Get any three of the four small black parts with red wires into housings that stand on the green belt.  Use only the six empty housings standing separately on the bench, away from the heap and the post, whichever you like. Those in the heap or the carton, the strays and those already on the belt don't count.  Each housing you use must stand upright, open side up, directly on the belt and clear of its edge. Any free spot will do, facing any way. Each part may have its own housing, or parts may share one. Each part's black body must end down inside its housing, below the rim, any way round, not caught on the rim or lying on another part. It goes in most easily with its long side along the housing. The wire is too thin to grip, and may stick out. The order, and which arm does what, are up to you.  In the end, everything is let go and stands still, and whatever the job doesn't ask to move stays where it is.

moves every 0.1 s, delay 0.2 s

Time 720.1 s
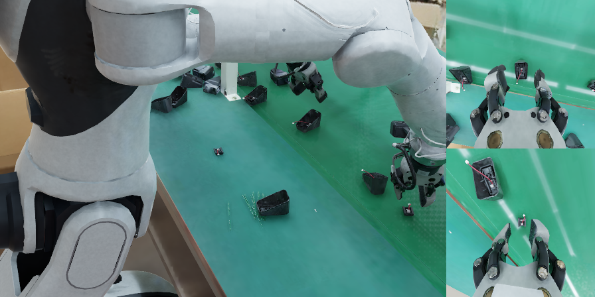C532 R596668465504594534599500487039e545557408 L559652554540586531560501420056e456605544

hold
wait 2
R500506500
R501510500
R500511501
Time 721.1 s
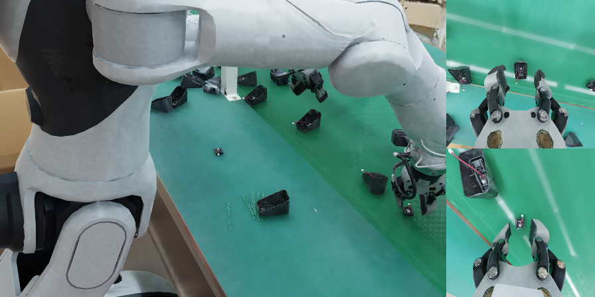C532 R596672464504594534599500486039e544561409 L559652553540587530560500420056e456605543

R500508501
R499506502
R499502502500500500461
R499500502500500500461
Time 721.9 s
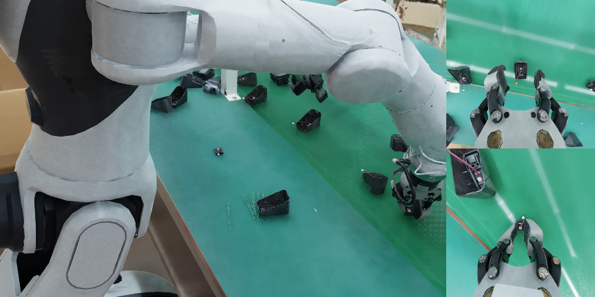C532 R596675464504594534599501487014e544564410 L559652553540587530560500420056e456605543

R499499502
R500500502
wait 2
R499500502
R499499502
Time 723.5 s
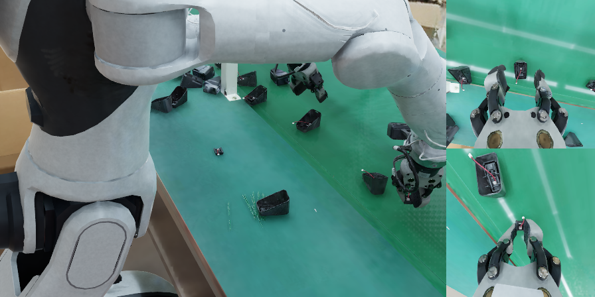C532 R594667465501594534600501496014e545557408 L559652553540587530560500420056e456605543

R481484498501481500490e501487488
R478490497500481500490e500490489
R473495500501482500490
R472497500501482500490
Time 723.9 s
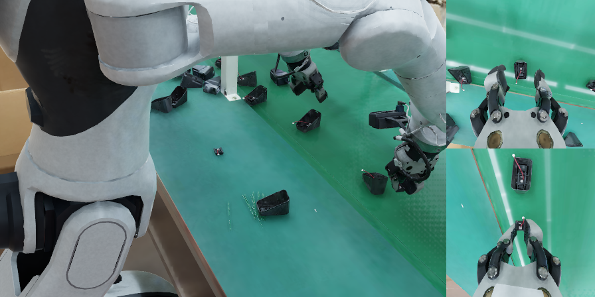C532 R586659464491594533597501524014e545550405 L559652553540587530560500420056e456605543

R470499499500482501490
R470500498500482501490
R470500498500481500490
R470500497500481500490
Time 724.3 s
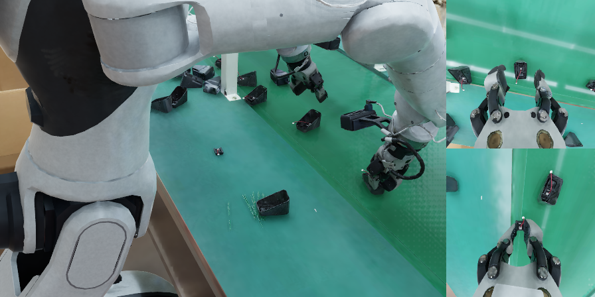C532 R574659464482594530587500550014e545546403 L559652553540587530560500420056e456605543

R470500498500482501490
R471500498500482501490
R471500498500481500490
R469500499500481500490
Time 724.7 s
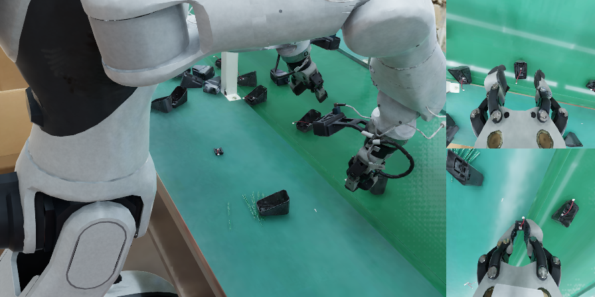C532 R562659463475594524569500572014e545544403 L559652553540587530560500420056e456605543

R469501499500481500490e498490512
R470501499500481500490e498489515
R471500497499481500490
R470500498499481500490
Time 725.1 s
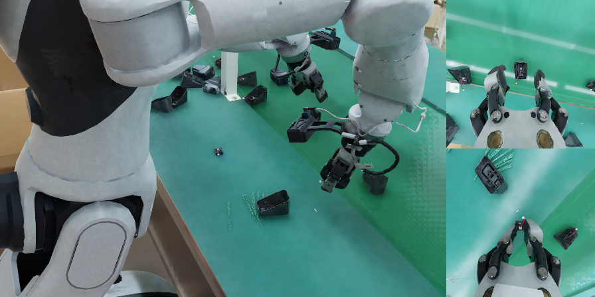C532 R550659463469594516547500588014e545541405 L559652553540587530560500420056e456605543

R470500498500481500490
R470500498500481501490
R472500498499483501490
R477500499500485500490
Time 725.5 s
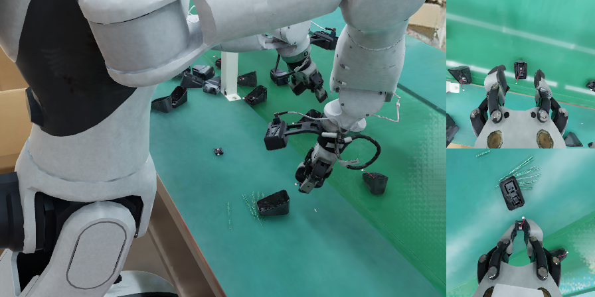C532 R538659462466594507520500598014e544538410 L559652553540587530560500420056e456605543

R481500500500488500490
R489500501500494500490
R491500501500495500490
R491500500500494500490e497495510
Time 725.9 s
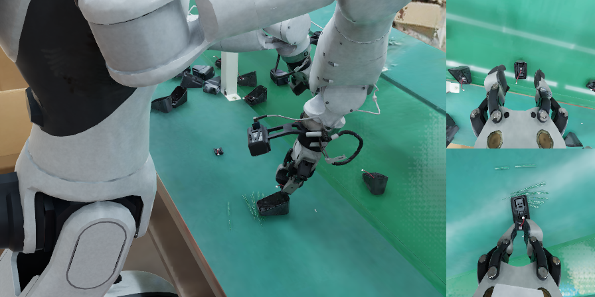C532 R529660461465594499501501600014e543537414 L559652553540587530560500420056e456605543

R490499501500494500490e497495510
R493500499500495500490
R493500499500495500490
R492500499500495500490
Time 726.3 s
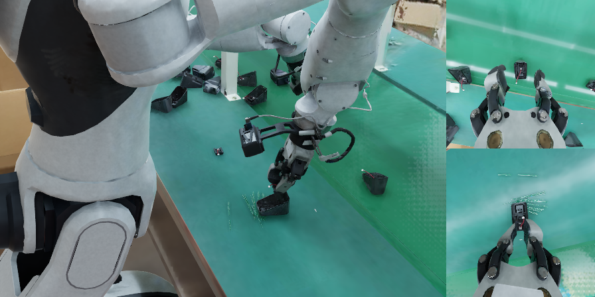C532 R526659461466594497493501600014e542536417 L559652553540587530560500420056e456605543

R492500500500495500490
R495500501500497500490
R497499501
hold
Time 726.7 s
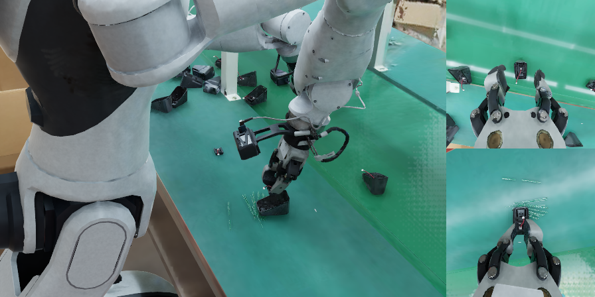C532 R523660461466594495487501599014e542535419 L559652553540587530560500420056e456605543

hold
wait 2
R500504501
R501508500500499500490
R500509499
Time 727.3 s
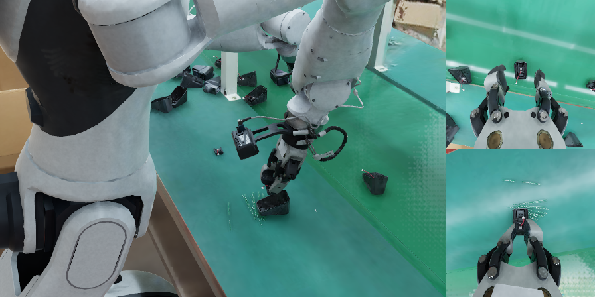C532 R523660461466594494486501599014e542536419 L559652553540587530560500420056e456605543

R499508499
R500505499500500500514
R501503499500500500510
R501502498500500500507
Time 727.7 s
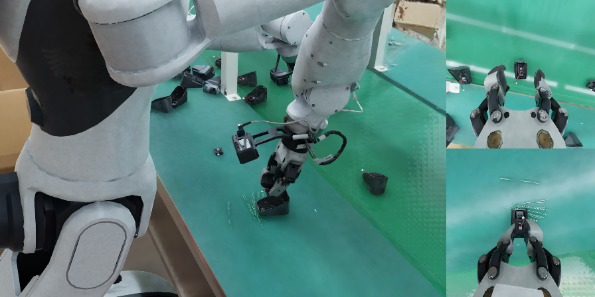C532 R523662461466594495485500599015e542537420 L559652553540587530560500420056e456605543

R500501498
hold
hold
R505498500499500500532
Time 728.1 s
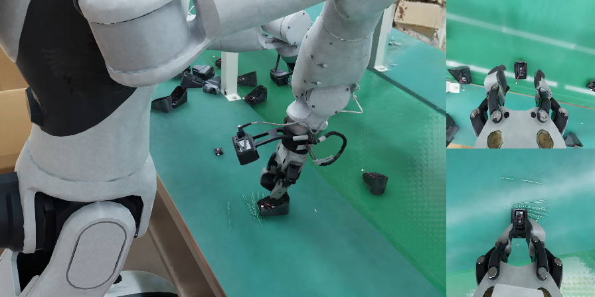C532 R523663461466594495485500599023e542538420 L559652553540587530560500420056e456605543

R509495500499500500532
R508496501500500500521
R504499500500500500505
R502506499
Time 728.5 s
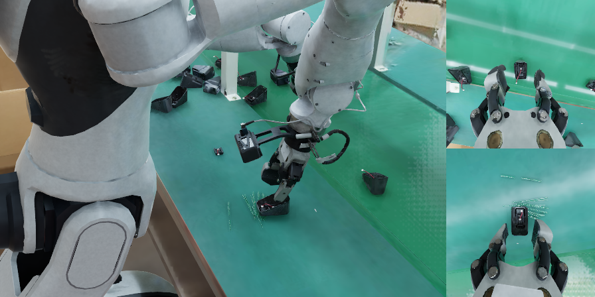C532 R524661461466594494485501599053e542537420 L559652553540587530560500420056e456605543

R501511499
R499512499
R499507499
R500506499
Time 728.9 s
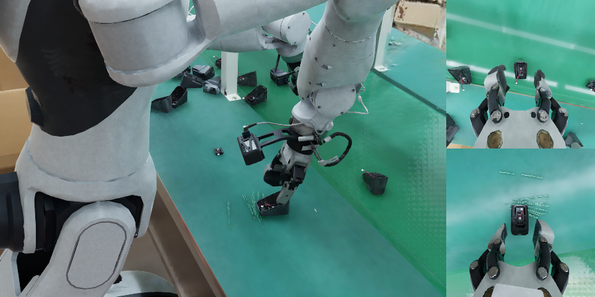C532 R525663461466594494485500599055e542539420 L559652553540587530560500420056e456605543

R501508500
R500509499
R500508499
R500508499
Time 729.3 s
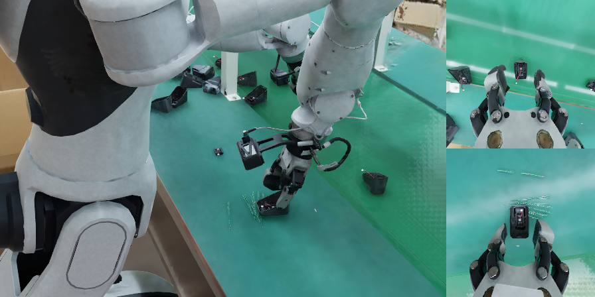C532 R525666461466594494485500599055e542541421 L559652553540587530560500420056e456605543

R500505500500500500460
R500502499500500500460
R500501499500500500460
R500501499500500500464
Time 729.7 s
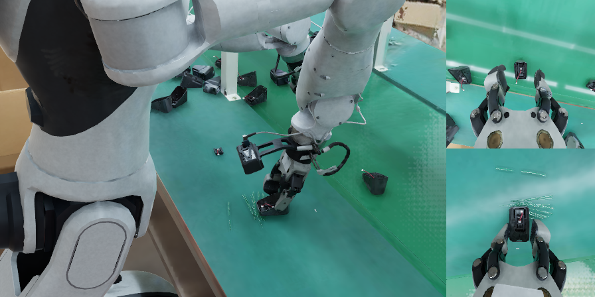C532 R525668461466594494485500599043e542543422 L559652553540587530560500420056e456605543

R500501499500500500464
R500501499500500500464
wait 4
R500491499
R500480499
R514478499500509500490
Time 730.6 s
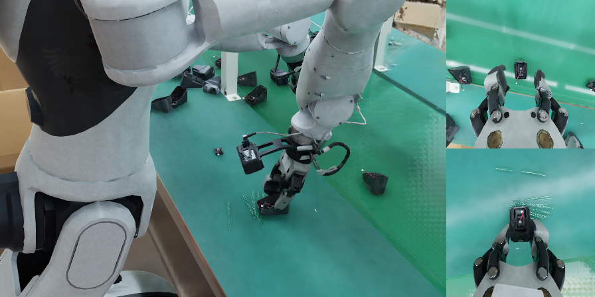C532 R525668461466594494485500599037e542542421 L559652553540587530560500420056e456605543

R526481500500517500490
R534488498500520499490
R536493497500520499490
R536497495500520500490
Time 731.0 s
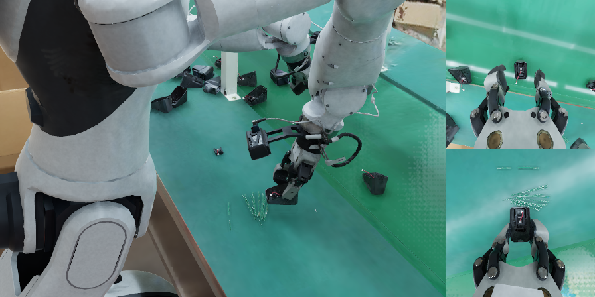C532 R531660461465594500500500600037e543537416 L559652553540587530560500420056e456605543

R537499496500520499490
R537501495499521499490
R536501495500521500490
R536501495500520500490
